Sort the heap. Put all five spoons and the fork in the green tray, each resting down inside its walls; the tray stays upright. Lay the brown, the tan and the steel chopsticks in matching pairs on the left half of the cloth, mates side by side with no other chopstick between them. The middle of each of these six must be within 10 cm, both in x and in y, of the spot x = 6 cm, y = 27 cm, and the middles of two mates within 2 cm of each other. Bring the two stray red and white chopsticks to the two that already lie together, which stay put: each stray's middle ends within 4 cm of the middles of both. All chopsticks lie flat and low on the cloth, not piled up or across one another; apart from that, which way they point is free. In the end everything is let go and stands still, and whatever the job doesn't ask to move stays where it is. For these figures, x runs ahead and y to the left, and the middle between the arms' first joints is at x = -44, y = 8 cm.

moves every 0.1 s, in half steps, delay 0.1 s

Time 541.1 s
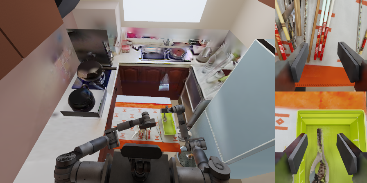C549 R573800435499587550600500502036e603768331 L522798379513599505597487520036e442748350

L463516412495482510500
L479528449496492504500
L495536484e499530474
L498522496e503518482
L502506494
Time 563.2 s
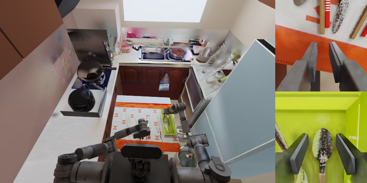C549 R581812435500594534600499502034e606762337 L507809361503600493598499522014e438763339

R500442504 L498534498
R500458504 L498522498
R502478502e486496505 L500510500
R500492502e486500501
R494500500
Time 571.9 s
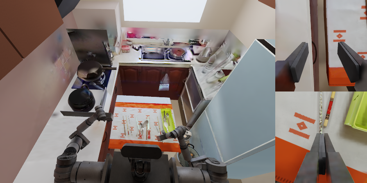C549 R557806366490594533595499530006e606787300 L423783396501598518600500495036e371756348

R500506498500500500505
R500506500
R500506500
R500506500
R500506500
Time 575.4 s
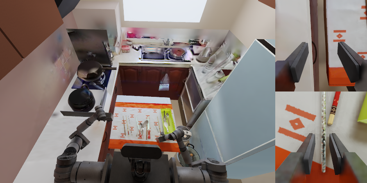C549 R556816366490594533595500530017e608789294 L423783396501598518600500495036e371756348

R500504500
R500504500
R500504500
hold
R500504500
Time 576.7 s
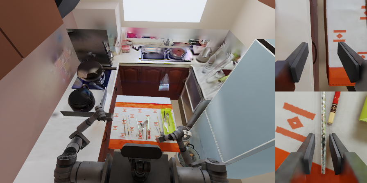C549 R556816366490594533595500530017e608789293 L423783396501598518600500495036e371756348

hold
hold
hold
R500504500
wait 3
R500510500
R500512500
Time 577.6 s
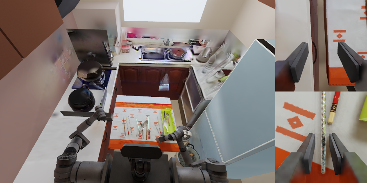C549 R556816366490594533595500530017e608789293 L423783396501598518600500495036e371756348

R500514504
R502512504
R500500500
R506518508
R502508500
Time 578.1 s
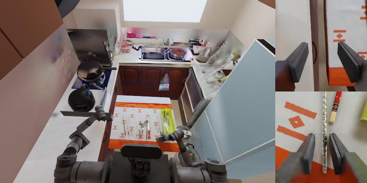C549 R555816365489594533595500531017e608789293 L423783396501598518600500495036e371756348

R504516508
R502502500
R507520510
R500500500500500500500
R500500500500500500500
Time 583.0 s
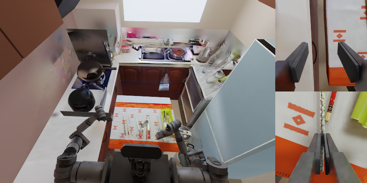C549 R556809366497599513596499530003e600783311 L423783396501598518600500495036e371756348

hold
hold
R480500507
R459500512
R421498520498502504497
R393496528496504508497
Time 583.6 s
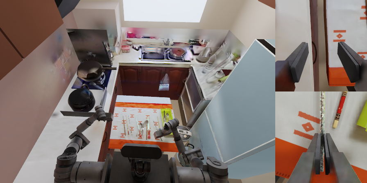C549 R550809368496599513596500528003e595782313 L423783396501598518600500495036e371756348

R378494533497502512497
R372494533497502512497
R372494531497504512497
R370494531497504512497
R370494531497504512497
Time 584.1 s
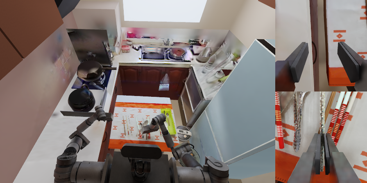C549 R518809378486599510597511524003e574774320 L423783396501598518600500495036e371756348

R369492529497504512497
R375498529499504510497e442444533
R379504529498504508497e446440537
R427524522
R462540508
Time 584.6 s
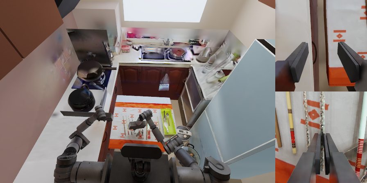C549 R487810386478597510596520519003e558762326 L423783396501598518600500495036e371756348

R486536501
R500522498
R500510498e512502507
R500504498e513500509
R504502504
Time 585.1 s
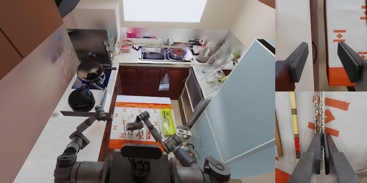C549 R483816386477597509596521519003e556761326 L423783396501598518600500495036e371756348

hold
hold
R500500502500500500514
R500500500500500500507
hold
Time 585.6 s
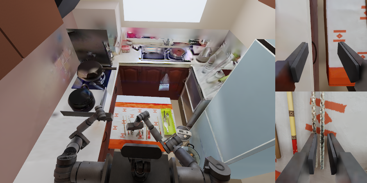C549 R483816387478597509596520519012e557761327 L423783396501598518600500495036e371756348

hold
hold
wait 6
R500486500
R500472502
R504446506504498496526
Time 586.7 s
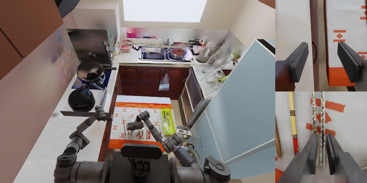C549 R484814387478597509596520519010e557760328 L423783396501598518600500495036e371756348

R510424507507498490526
R544432528513498481508
R573446544517496475500e526470543
R564482540511496481500e532486530
R552512535507498488500
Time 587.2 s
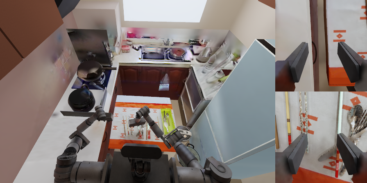C549 R494800392492598517597504523036e559755334 L423783396501598518600500495036e371756348

R527526513504500494500
R508526502
R502516498
R500506498
hold
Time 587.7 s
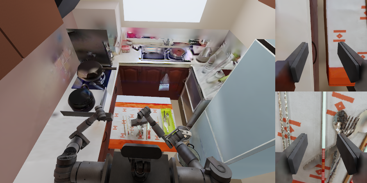C549 R499804395496598519597500523036e562756334 L423783396501598518600500495036e371756348

hold
hold
R504516500500500500478
R508534500500502500478
R508544498498502500493
R504548498
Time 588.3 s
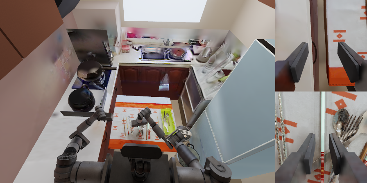C549 R500809395496598520598500522016e563758333 L423783396501598518600500495036e371756348

R502536498
R502524498
R502512498500500500485
R502504498500500500485
hold
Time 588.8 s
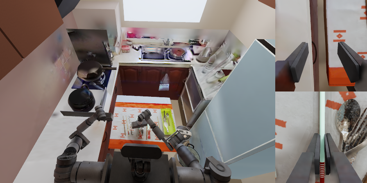C549 R500816395496598519598500522004e563760332 L423783396501598518600500495036e371756348

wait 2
R500484500
R500470500
R498460502
R498454502
R498472502
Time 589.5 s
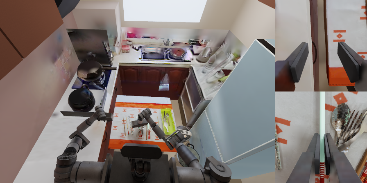C549 R501810395496598519598499522004e563759333 L423783396501598518600500495036e371756348

R498490502
hold
hold
R520500501502504500497
R540500500502508500497
R576500500504518500497
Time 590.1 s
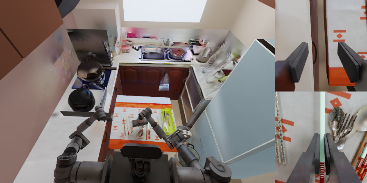C549 R503807395496598520598500520004e566760333 L423783396501598518600500495036e371756348

R604500500506526502497
R616510501506526502497
R618518499506528500497
R576532500504518500497
R534548500
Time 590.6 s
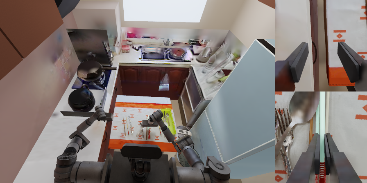C549 R528809395501597526600500498004e581769329 L423783396501598518600500495036e371756348

R514538497
R504522496
R502510498
hold
hold
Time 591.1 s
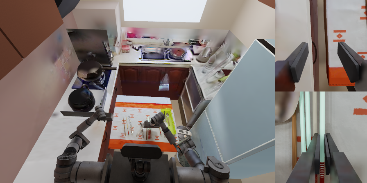C549 R531815395501597526600500497004e584773326 L423783396501598518600500495036e371756348

hold
hold
R500500500500500500514
R500500500500500500506
hold
hold
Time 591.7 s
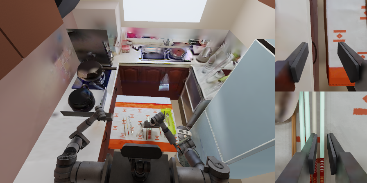C549 R531815395501597526600500497011e585773326 L423783396501598518600500495036e371756348

hold
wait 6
R500486500
R500472500
R486446497498512500527
R473426491498522502527
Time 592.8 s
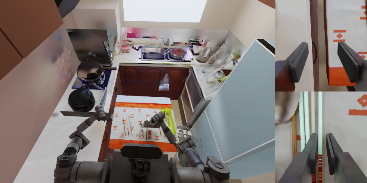C549 R532811394502597525600499494019e582771327 L423783396501598518600500495036e371756348

R432436474498538504508
R401458455494554502500
R383476445492552504500
R383486445492550504500
R409506455494532504500
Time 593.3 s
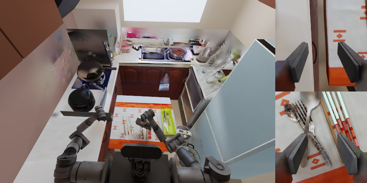C549 R512800385510598518587500451037e562763328 L423783396501598518600500495036e371756348

R432518466496514502500e485474517
R473524485498508498500
R498522504
R500514500
hold
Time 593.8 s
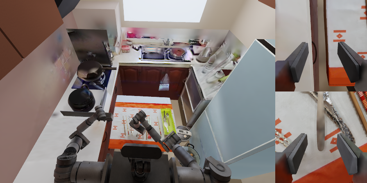C549 R500805380511599514581500441037e554758328 L423783396501598518600500495036e371756348

hold
hold
hold
R496516500500500500488
R492534500500500500488
R496544498
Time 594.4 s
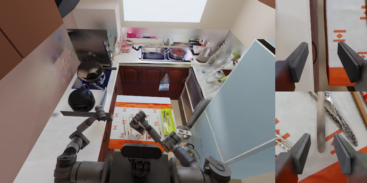C549 R500807380511598514581500441027e555759328 L423783396501598518600500495036e371756348

R498548498
R500536496
R502522496e512506503
R500514498e515502509
R504508504
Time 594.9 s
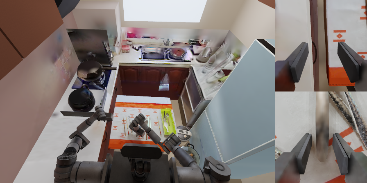C549 R499817379510599513581499441026e556761326 L423783396501598518600500495036e371756348

R502502502502500500475
R500500500500500500475
R500500500500500500486
R500500502500500500486
R500500500500500500486
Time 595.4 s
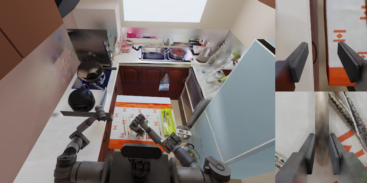C549 R500817379511598514581499441015e556761327 L423783396501598518600500495036e371756348

R500484500
R500470500
R498460502
R498454502
R498472502
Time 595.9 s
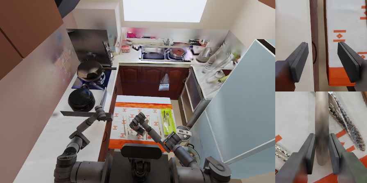C549 R500811379511598513580499441015e556760328 L423783396501598518600500495036e371756348

R498492502
hold
hold
R520494503500496500490
R542486506500494500490
R579478512500490500490
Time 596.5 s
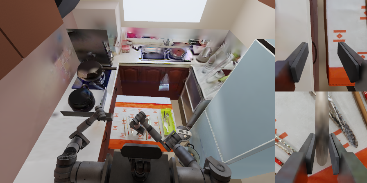C549 R502807379510598514582500443015e559760330 L423783396501598518600500495036e371756348

R605470514500482500490
R625478519502478500490
R633486519502476500490
R637496518500474500490
R639502518500472500490
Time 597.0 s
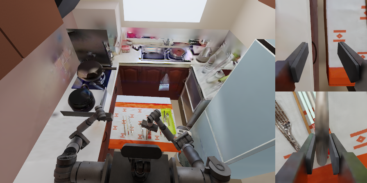C549 R530801382506599516593500462015e583766333 L423783396501598518600500495036e371756348

R641502518500472498490
R641502518502472498490e613514478
R639502516502474498490e608512470
R639504512500476500490
R631522515500480500490
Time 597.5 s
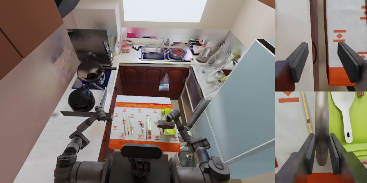C549 R565801386501598517600500492015e613769329 L423783396501598518600500495036e371756348

R621540513500486498490
R572554504498492498490
R530562498
R506546496e497520474
R502526496e493514484
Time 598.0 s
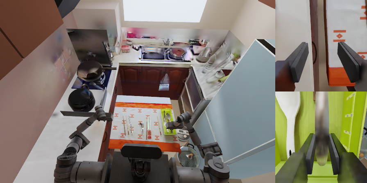C549 R584812388500598517600500502015e630771320 L423783396501598518600500495036e371756348

R500512496500500500514
R500504498500500500510
hold
hold
hold
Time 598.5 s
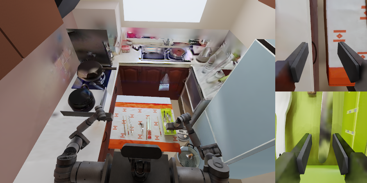C549 R584815388500599517600500501025e629772318 L423783396501598518600500495036e371756348

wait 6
R500482500
R500466500
R478438499504498500511
R456418496506498500511
R412440495510494501500
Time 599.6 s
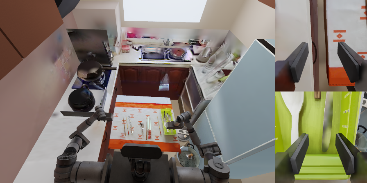C549 R582806387501598518600499502035e627771322 L423783396501598518600500495036e371756348

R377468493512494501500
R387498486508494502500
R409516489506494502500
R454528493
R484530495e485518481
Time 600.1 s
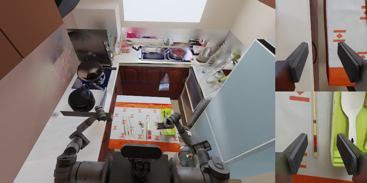C549 R558802385499597526600500505036e613771327 L423783396501598518600500495036e371756348

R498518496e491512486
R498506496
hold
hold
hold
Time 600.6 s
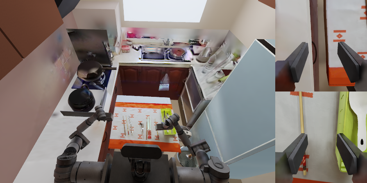C549 R557805385499597525600499506036e611773325 L423783396501598518600500495036e371756348

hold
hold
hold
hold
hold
